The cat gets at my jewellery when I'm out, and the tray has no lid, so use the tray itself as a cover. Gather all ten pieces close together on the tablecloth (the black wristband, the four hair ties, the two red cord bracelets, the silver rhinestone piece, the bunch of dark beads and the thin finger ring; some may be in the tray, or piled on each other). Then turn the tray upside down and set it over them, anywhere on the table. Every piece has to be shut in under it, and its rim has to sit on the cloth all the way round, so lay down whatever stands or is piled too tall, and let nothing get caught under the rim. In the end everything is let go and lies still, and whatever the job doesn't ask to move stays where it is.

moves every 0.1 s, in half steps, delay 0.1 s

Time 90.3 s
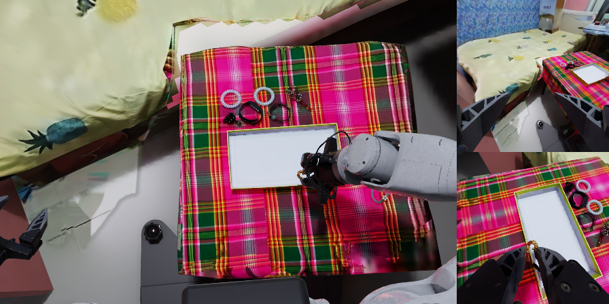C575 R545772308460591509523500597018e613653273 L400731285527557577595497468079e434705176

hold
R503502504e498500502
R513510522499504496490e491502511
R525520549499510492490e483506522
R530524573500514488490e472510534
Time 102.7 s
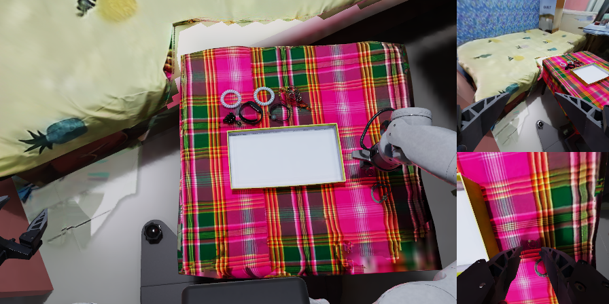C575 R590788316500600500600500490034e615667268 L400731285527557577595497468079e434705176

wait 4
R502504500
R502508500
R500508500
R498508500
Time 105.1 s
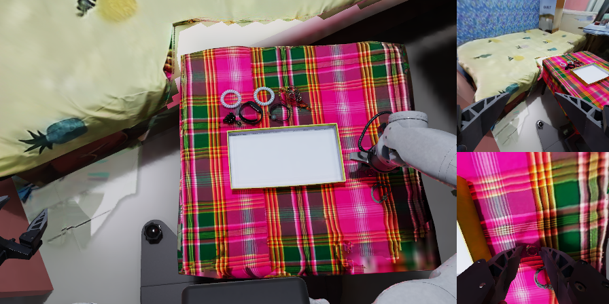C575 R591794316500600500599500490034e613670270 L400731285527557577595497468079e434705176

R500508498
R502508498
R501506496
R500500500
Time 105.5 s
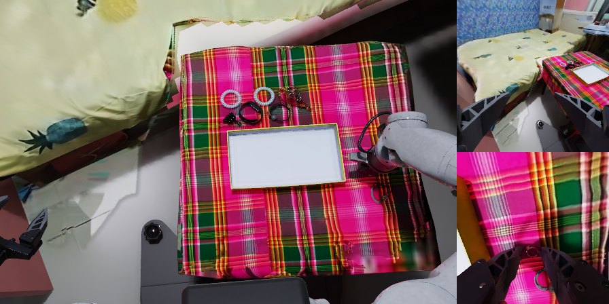C575 R591795316499600500599501490035e612670271 L400731285527557577595497468079e434705176

hold
R500498500
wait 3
R498500498500500500475
R498500498500500500475
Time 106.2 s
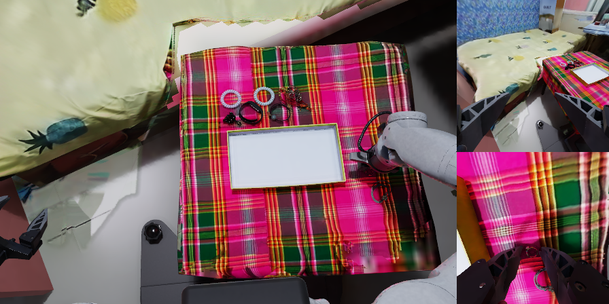C575 R591795316500600500599500490029e612670271 L400731285527557577595497468079e434705176

R500500500500500500487
R500500500500500500493
R500500500500500500493
R500500500500500500493
R500484500
R500470500
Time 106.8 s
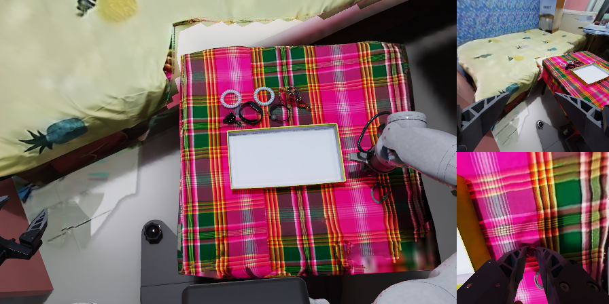C575 R591794316500600500600500490018e612670271 L400731285527557577595497468079e434705176

R477452523500504502490
R453442543502508502490
R441436558504506501490
R441436554502506502490
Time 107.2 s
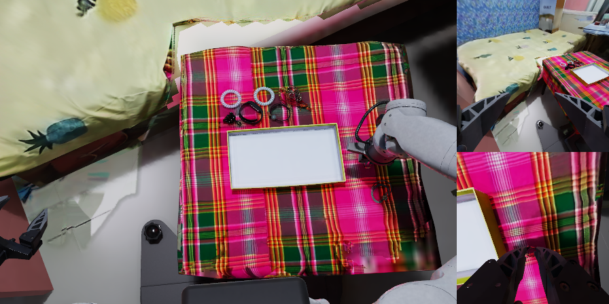C575 R586785320500600499599500486018e613667271 L400731285527557577595497468079e434705176

R443436556502506500490
R443436554502506500490
R462460535
R486486518
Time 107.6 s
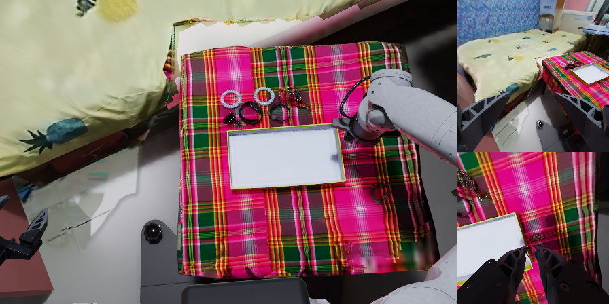C575 R575773330500600499598500481018e610664276 L400731285527557577595497468079e434705176

hold
hold
R497502506e497502504
R489510526502498498490e480510519
R474520548e461522537
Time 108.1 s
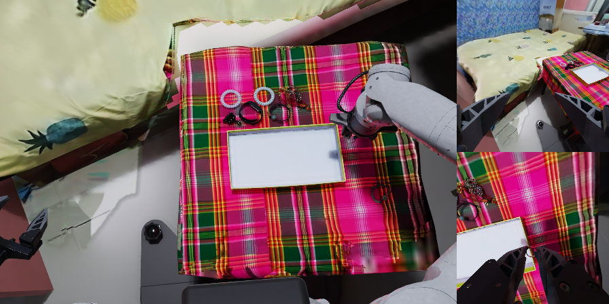C575 R574773332501600500598499481018e608664278 L400731285527557577595497468079e434705176

R458526564502498498490e440532550
R442532568e424540554
R428536562e416544551
R420538551e413546544
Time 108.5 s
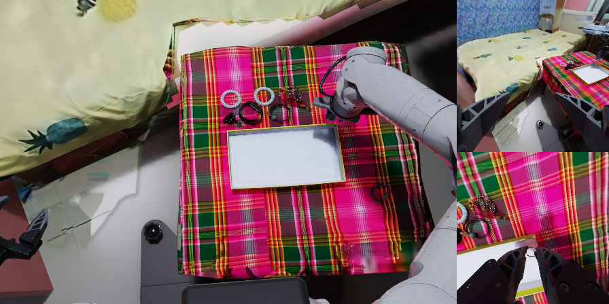C575 R565778345502600501598498482018e596670287 L400731285527557577595497468079e434705176

R422536539498500502490e417542531
R434528523497502504490e434534521
R459518511e459522509
R484510504e484510502
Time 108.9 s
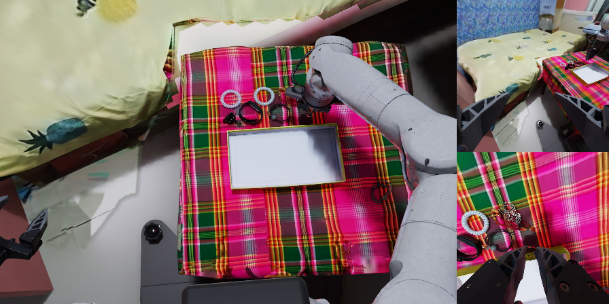C575 R551783352501600500598500481018e582677293 L400731285527557577595497468079e434705176

R496504501
hold
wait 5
R500510498
R500520498
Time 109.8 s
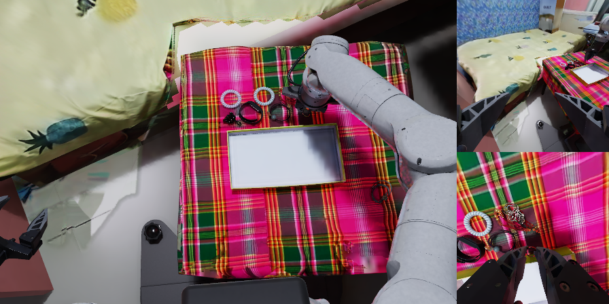C575 R550785353500600500598500481018e579679293 L400731285527557577595497468079e434705176

R500528498
R502530498
R504532497
R504520497
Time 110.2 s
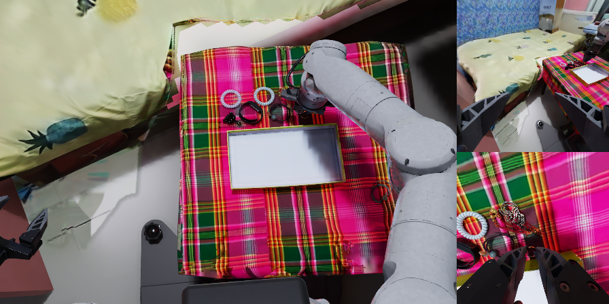C575 R550790353500600500598500481018e577681293 L400731285527557577595497468079e434705176

R503516496
R502518498
R502518498
R502514498
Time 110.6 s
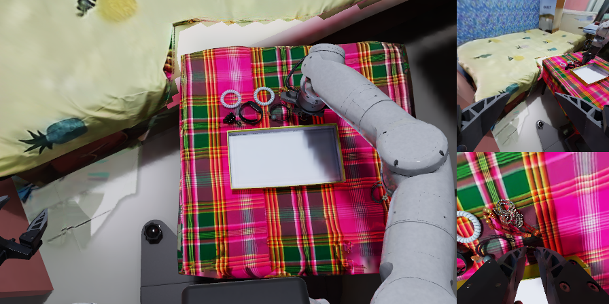C575 R550793353500600500598500481018e574684293 L400731285527557577595497468079e434705176

R502506498500500500514
R502502498500498500514
R502502500500498500509
hold
